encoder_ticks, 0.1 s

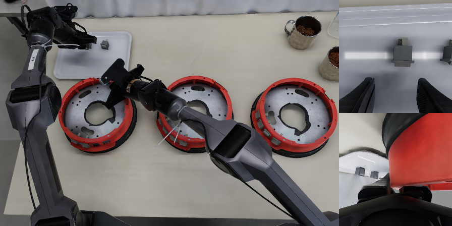R joints 51 153 -129 15 15 -17, 421 256 67, 45 68 -58, -83 56 0, 13. L joints 11 146 -130 -7 61 17, 567 392 57, 32 -3 -95, -6 -100 1, 43. Camera 0 1 853, 38 8 -92, 6 -100 -7
2627,3792,586,2220,2216,1849,13,2176,3709,570,1972,2744,2244,43

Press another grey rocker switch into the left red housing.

2633,3804,587,2212,2232,1853,0,2171,3714,568,1972,2731,2238,43
